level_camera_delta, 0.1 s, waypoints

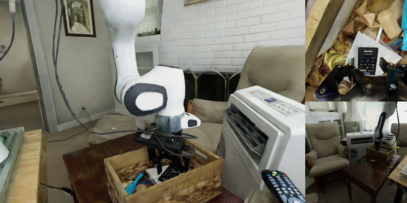R 29 378 519, -4 100 2, -87 -4 49, 62. Camera 425, -1 24 97, 100 6 0

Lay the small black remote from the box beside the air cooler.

R500500500500500500460
